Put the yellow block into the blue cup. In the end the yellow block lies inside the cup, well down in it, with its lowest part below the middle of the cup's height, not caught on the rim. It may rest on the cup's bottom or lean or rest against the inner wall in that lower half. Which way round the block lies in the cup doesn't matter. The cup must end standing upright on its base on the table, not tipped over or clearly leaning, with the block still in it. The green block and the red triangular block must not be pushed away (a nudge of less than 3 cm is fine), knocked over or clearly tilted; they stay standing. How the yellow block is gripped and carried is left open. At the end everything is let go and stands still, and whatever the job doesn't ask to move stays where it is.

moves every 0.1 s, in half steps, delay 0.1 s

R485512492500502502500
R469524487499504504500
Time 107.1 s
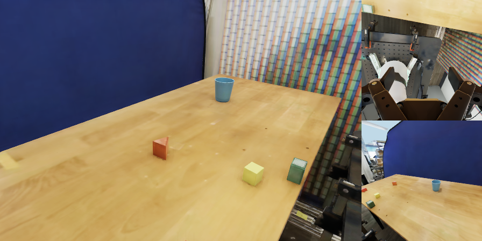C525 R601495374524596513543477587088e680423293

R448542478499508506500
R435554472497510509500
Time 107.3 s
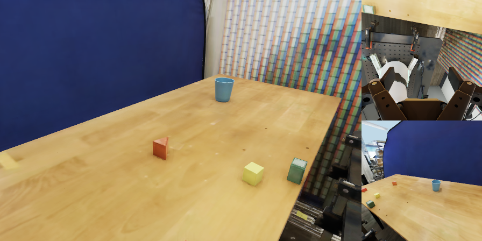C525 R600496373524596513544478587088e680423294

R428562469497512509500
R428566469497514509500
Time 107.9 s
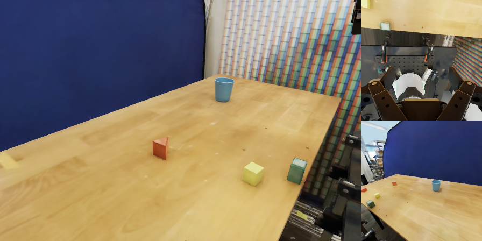C525 R585510367519598509551482584088e673416299

R432568468496514511500
R434570470498514511500
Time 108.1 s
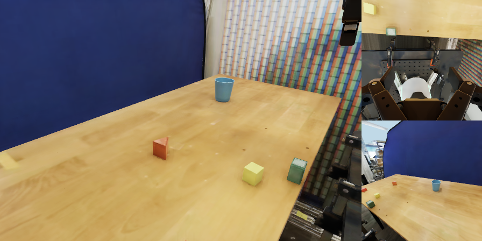C525 R581514365517598508554484583088e669414302

R434570470497514509500
R434572470497514509500
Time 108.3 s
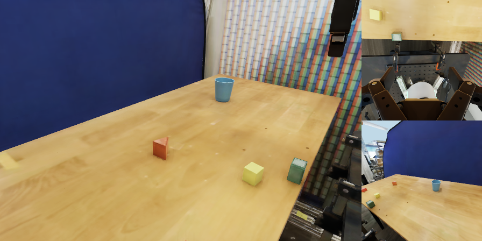C525 R576519363515599507556486582088e666412304

R434572468495514509500
R436574468495514509500
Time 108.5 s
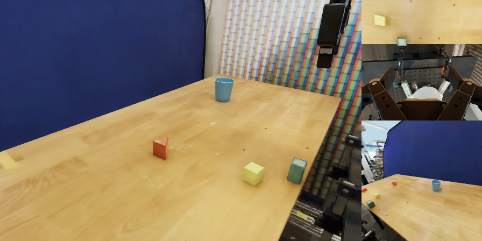C525 R572524361513599506558487580088e661410307

R436574470495514509500
R436574470495514509500
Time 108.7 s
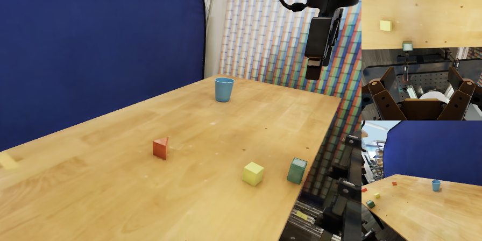C525 R567529359511599505561489579088e656408310

R438576469495514509500
R438576469495514509500
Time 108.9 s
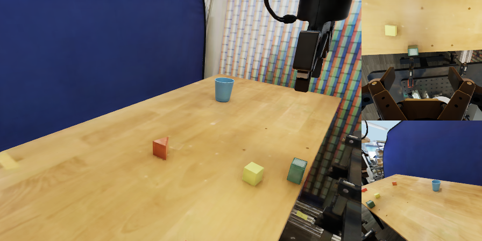C525 R563535357509600504563491577088e651407313

R436576470495514509500
R436576470493516509500
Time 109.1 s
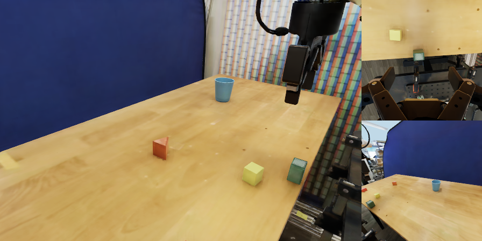C525 R559540355507600504565493576088e645406317

R434576470493516509500
R435576472493516509500
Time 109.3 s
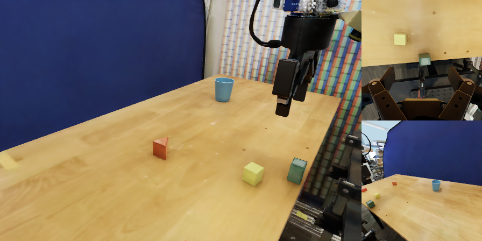C525 R556546353505600503567495574088e638405320

R448556480495512507500
R455552483497510505500
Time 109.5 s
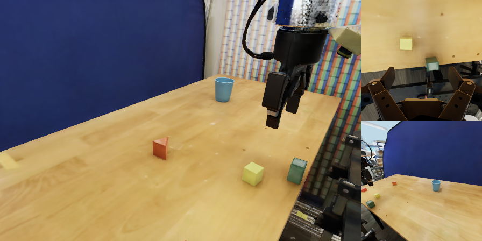C525 R552551351502600502569497572088e632405324

R458546489499508504500
R460542492499506504500
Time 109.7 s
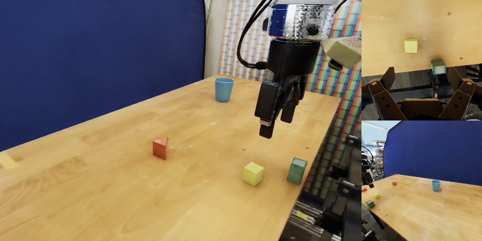C525 R549555349502600500571499571088e627406327

R467534497
R474532500
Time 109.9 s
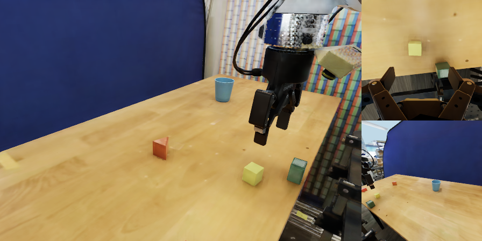C525 R547558348501600500571500570088e623407329

R476528504
R480524503
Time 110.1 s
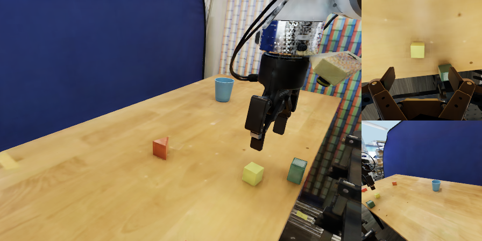C525 R546560348501600499571500570088e620408331

R483522505
R483520505
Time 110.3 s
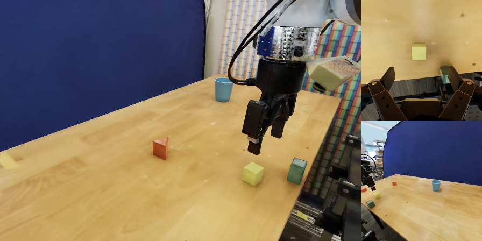C525 R545562347501600499571500570088e618409333

R483520507
R483520507
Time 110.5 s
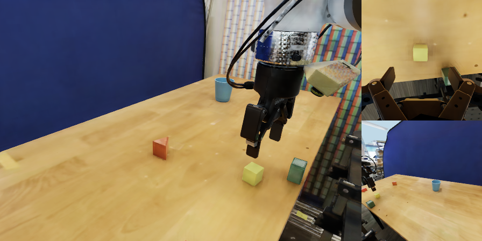C525 R545563347501600499571500570088e616409334

R485516508
R489510510
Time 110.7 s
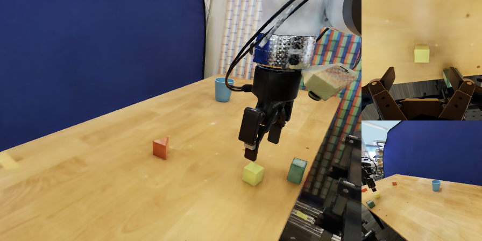C525 R544565347501600499571500570088e615410335

R491504509
R492500511
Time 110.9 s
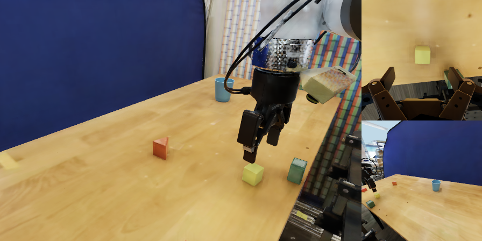C525 R544566346501600499571500570088e614410336

R492498511
R494498511
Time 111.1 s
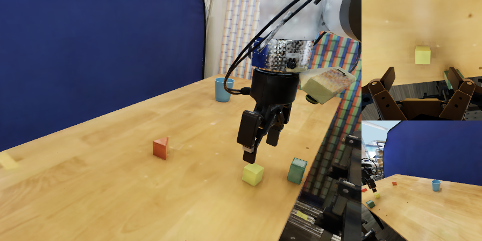C525 R543566347501600499572500570088e613410336

R495500509
R497500507
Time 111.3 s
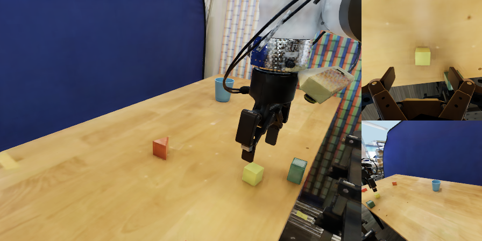C525 R543565347500600499572500569088e613410336

hold
hold
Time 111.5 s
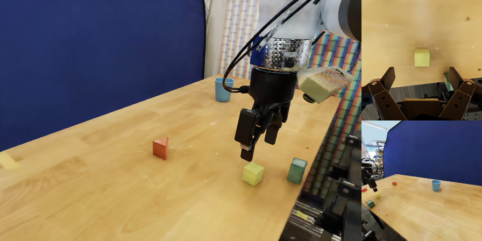C525 R543565348500600500572500569088e613410337

hold
hold
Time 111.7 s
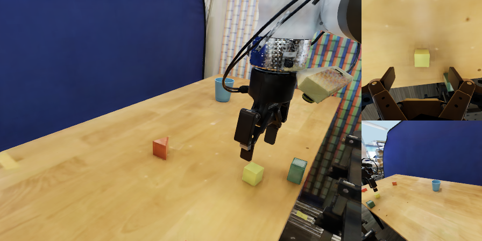C525 R543565348500600500572500569088e613410337

hold
R500516500
R500530500
R500540500
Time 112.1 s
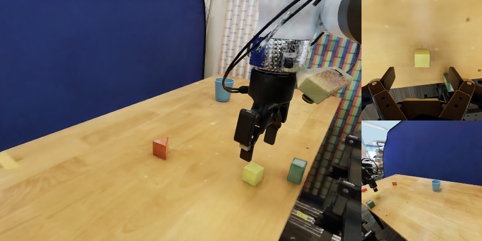C525 R543566348500600500572500569088e613411337

R500534500
R497530496
